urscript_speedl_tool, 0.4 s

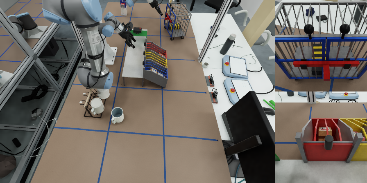R -25 780 1044, 64 77 -5, -8 0 -100, 88. L 243 746 1523, 63 77 12, 18 1 -98, 87. Camera 1007, 0 82 57, 100 0 0

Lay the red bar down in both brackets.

halt
